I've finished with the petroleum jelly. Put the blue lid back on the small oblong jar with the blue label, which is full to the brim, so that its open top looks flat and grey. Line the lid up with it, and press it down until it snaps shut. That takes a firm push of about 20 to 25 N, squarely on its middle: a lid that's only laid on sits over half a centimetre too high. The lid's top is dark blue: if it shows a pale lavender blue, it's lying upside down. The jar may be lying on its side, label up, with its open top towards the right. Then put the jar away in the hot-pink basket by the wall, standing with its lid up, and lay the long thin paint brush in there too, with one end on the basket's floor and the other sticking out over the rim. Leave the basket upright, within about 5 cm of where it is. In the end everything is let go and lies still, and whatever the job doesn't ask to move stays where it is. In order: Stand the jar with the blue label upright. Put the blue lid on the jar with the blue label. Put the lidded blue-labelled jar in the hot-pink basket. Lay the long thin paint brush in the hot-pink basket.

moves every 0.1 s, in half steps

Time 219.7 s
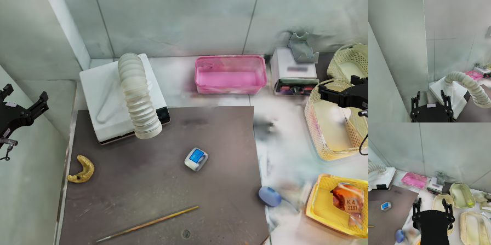C564 R581640343474559576595503531071e623632224 L419640340522527594597502477071e431665218

R475514489502492500500
R451528480502484502500
R439538473500482502500e517470474
R459528480500488500500e518464482
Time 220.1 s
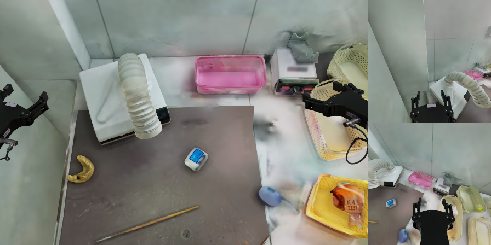C564 R573643340467557575592503539071e624630221 L419640340522527594597502477071e431665218

R460532478500488498500
R448534477500484500500
R436538471500482502500
R459524480500488502500
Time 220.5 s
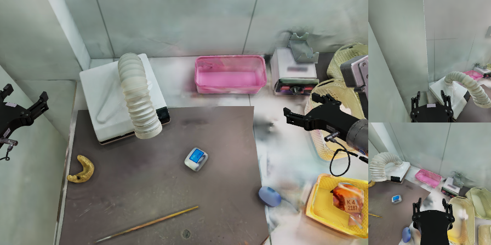C564 R563650335459557571587502549071e625627219 L419640340522527594597502477071e431665218

R457526481500488502500e505488497
R446530479502484502500e506486501
R438540471500480500500
R461526480500488500500
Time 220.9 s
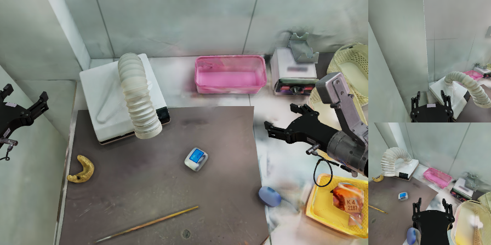C564 R554656332452555568582502557071e626625219 L419640340522527594597502477071e431665218

R459524482500488502500
R446530479502484502500
R439538474502482502500
R462524484502490502500
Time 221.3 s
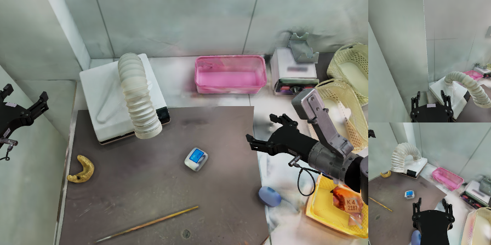C564 R543662327444554563575502566071e626626221 L419640340522527594597502477071e431665218

R462526484500490502500
R451532480502486502500
R441538476500484502500
R462524484500490502500
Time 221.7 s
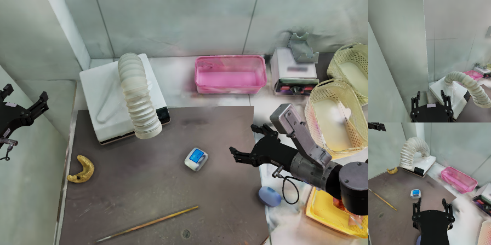C564 R534668323438553558569501572071e624630223 L419640340522527594597502477071e431665218

R462524486502490502500
R451536482502488502500
R446540479500486502500
R462526486500490502500
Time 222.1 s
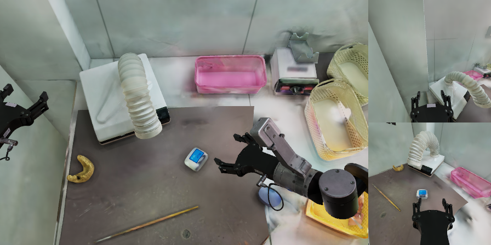C564 R525675320433552553563500578071e621635224 L419640340522527594597502477071e431665218

R469522490500492502500
R471522490500492502500
R473520490500494502500
R478516493502496500500
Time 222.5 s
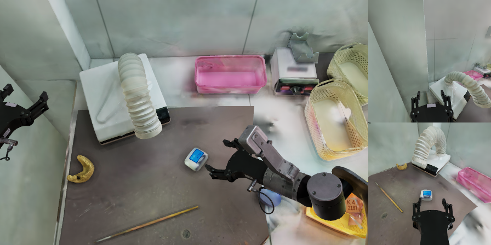C564 R520679318431551551559500581071e619637225 L419640340522527594597502477071e431665218

R480514492500496500500
R485510495500496502500
R489508496
R489510496500498500500
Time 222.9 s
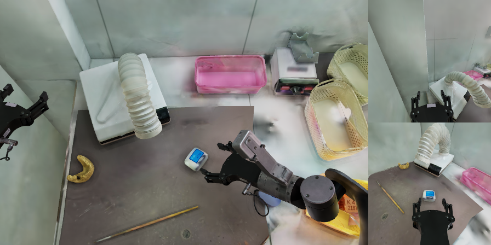C564 R517682316429551549557500582071e618639226 L419640340522527594597502477071e431665218

R489508496500496500500
R489508496
R491506498
R496504499
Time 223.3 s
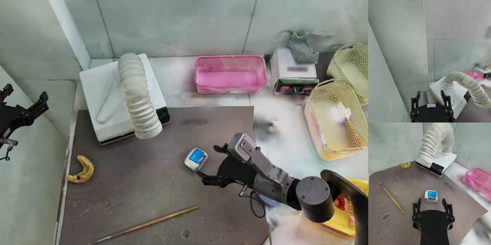C564 R515683315428551548556500583071e617641227 L419640340522527594597502477071e431665218

hold
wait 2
R486522509
R471542517
R465542518
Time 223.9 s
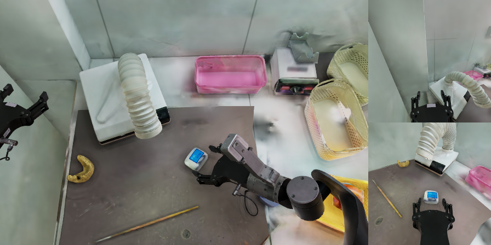C564 R512688317429551548556500583071e614644228 L419640340522527594597502477071e431665218

R465532520
R475518516
R482510512
R491504506500502502460
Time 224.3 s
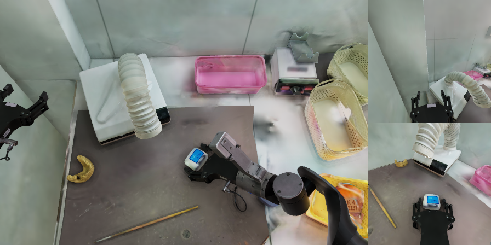C564 R507692320428551548556500583071e609648231 L419640340522527594597502477071e431665218

R496502501500502502460
R500502498500500500460
R500502500500500500460
R500502500500500500460
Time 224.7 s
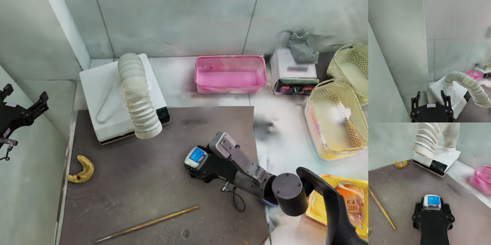C564 R507692321428550549557500582054e609649231 L419640340522527594597502477071e431665218

R500502498500500500460
R501490496504488489490
R505480495507476478490
R506474499510474473490
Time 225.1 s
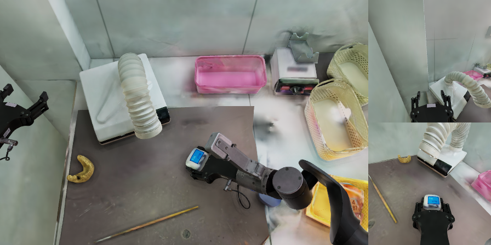C564 R508691320429556543547492588053e611646235 L419640340522527594597502477071e431665218

R504474501510474473490
R502480500509472476490
R504484501511472475490
R506490501511474475490
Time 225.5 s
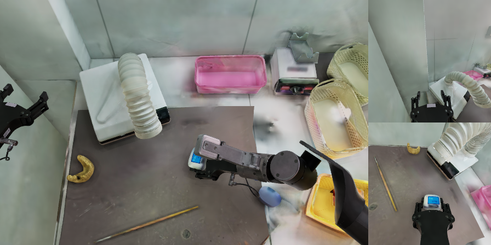C564 R509688319433567533526480594053e613641245 L419640340522527594597502477071e431665218

R504490499511474475490
R504492499511472475490
R504492499511472475490
R506494501509474474490
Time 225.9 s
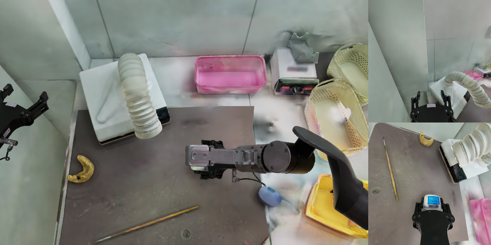C564 R509688318440575526504471596053e613636253 L419640340522527594597502477071e431665218

R506494501509474474490
R502494502511474475490
R502496502511474475490
R502496500509472476490
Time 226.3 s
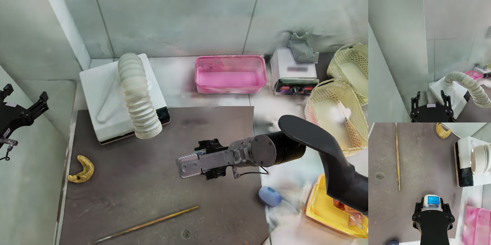C564 R511688317453586519477467591053e611631263 L419640340522527594597502477071e431665218

R504496499509472476490
R504496501511474475490
R502496500511474475490
R502498500509472476490
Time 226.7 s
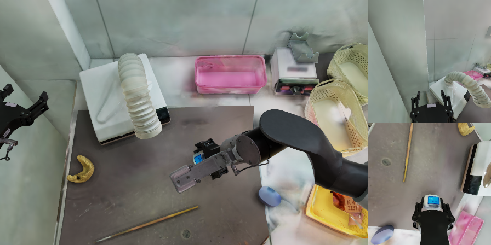C564 R512688316466592517453467582053e607626271 L419640340522527594597502477071e431665218

R504498499509472476490
R504498499509474476490e479452546
R502498498509474476490e476444548
R507496505512472473490
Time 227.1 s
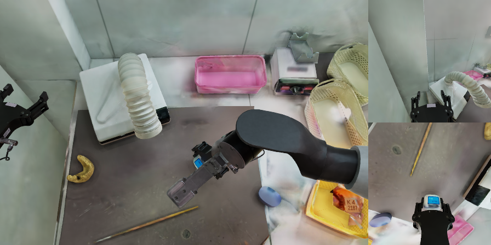C564 R513688316480596518433473569053e602618280 L419640340522527594597502477071e431665218

R507498503510472473490
R504500499509472474490
R504500499509472476490e464442541
R503500497509474476490e460434540
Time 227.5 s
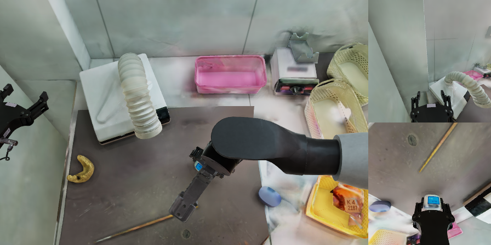C564 R514689315494598521416484552053e595610287 L419640340522527594597502477071e431665218

R510498506512472473490
R504502501510472473490
R504506499509474474490e449452528
R503510497507478478490e450448525
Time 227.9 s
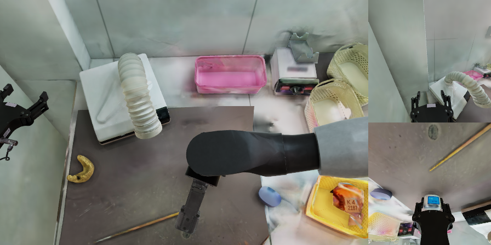C564 R516690314508596527406498535053e586602293 L419640340522527594597502477071e431665218

R507508505509482484490
R504510501507484486490
R502508500504490489490e468466511
R500508498e471462508
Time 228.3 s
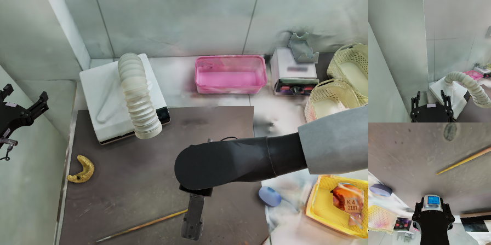C564 R516692314513594531404505526053e580596295 L419640340522527594597502477071e431665218

R502506508
R503508503
R500504502e490482502
R500504502e490480502
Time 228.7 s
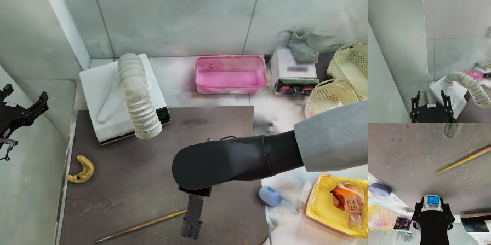C564 R516693314514594532404505526053e577593296 L419640340522527594597502477071e431665218

R500504502
R500504502
R500504502
R500504502
R500504502
R500504502
R500504502
R500504502
R500504502
R500504502
R500504502
R500504502500500502518
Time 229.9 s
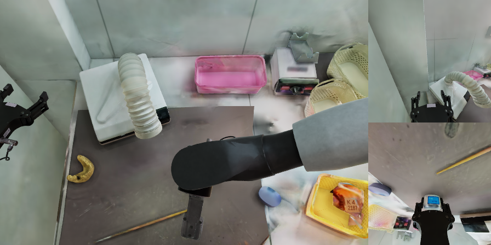C564 R516693314514594532404505526054e577592296 L419640340522527594597502477071e431665218

R500504502500500502518
R502502500500500500515
hold
hold
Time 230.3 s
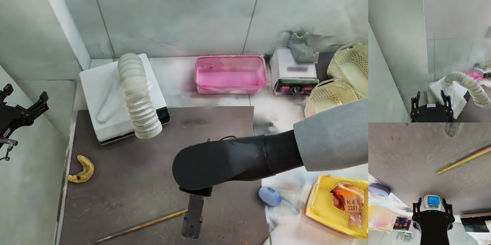C564 R516693315513594532404505526070e578592296 L419640340522527594597502477071e431665218

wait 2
R500486498496514509500
R500472498492526518500
R497464503493530522500e534474488
R497462503492530520500e530470489
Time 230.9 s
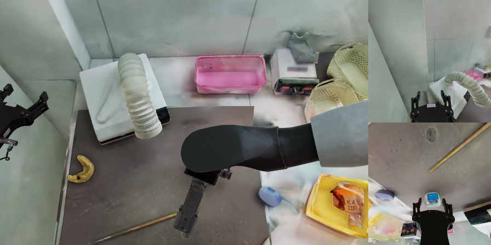C564 R516688313507597524410496543070e584590294 L419640340522527594597502477071e431665218

R506462507496530517500
R506470501494532520500
R517482492493530522500
R524492487493530522500e561502470
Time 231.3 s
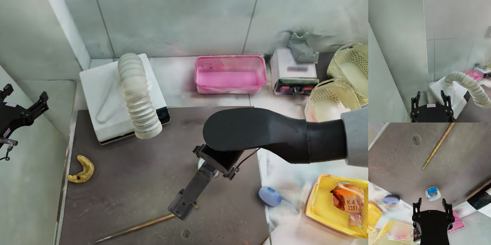C564 R518683313498598519423486562070e594590289 L419640340522527594597502477071e431665218

R531498483490532521500e562506466
R536498486492530518500
R533500484492532520500
R533500481492532520500
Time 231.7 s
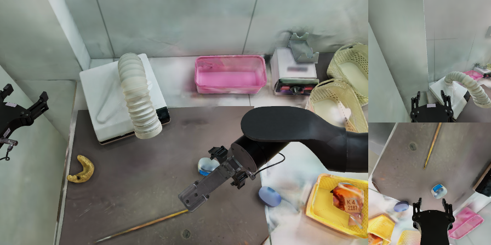C564 R525683309487598514441481579070e607592281 L419640340522527594597502477071e431665218

R533500481492532520500
R533500483492532520500
R535502482492530520496
R535502482490530521500
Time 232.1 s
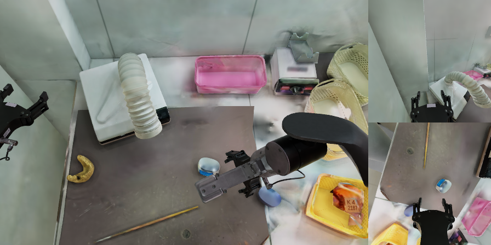C564 R532683306476596512463479591068e619597269 L419640340522527594597502477071e431665218

R535500480490532521500
R533500483492532520500
R533500483492532520500
R535500482492532518500
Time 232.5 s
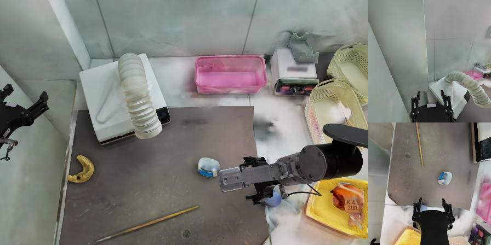C564 R537683302466593513485481597067e626598256 L419640340522527594597502477071e431665218

R535502482492530518500
R535504482492530520500
R537506484492532520500
R537506484492532518500
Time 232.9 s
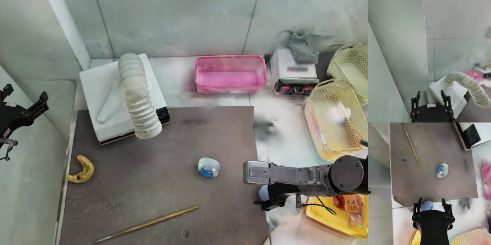C564 R545683299454587517513487598067e632597240 L419640340522527594597502477071e431665218

R533510483491528516500
R529510483493524514500
R524508487494520511500
R515506493495512507500
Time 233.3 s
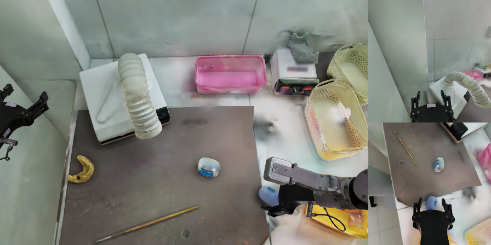C564 R550685296449584521528493596067e633595230 L419640340522527594597502477071e431665218

R511506494497508505500
R513504495497510507500
R515506495497512507500
R516506497497512505500
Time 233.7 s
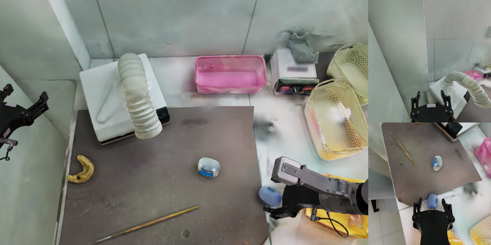C564 R552685295447581523536497593067e634594227 L419640340522527594597502477071e431665218

R515506495497512507500
R513504495497510507500
R509504496497506503500
R504502499
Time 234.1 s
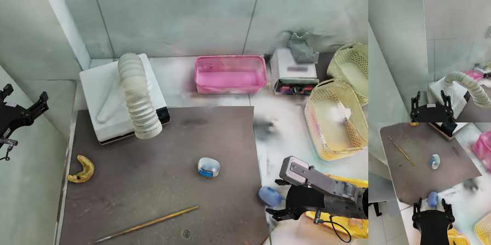C564 R553686294445580524541500591067e634593224 L419640340522527594597502477071e431665218

hold
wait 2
R503516503499516494500
R504530507495530489500
R493532497494522491500
